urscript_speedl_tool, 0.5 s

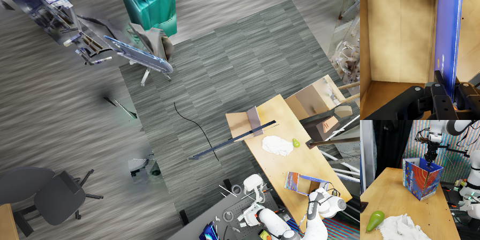R 1111 1806 -300, -2 100 0, -28 0 -96, 12. Camera 2015, 0 98 19, 100 0 0

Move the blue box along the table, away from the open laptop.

speedl(in_tool([0.000, 0.000, 0.000, 0.00, 0.00, -0.01]), a=5)
rq_move(255)
